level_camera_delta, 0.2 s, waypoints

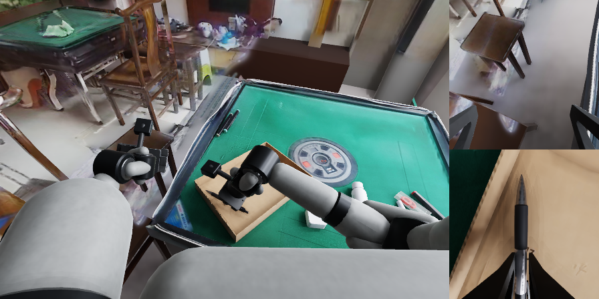R 0 578 354, -31 93 18, 51 0 86, 13. L -245 501 465, -13 66 74, 98 20 -1, 89. Base. Camera 605, -1 72 70, 100 1 0

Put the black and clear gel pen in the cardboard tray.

R500504499499500500512 L500500500 B500500500
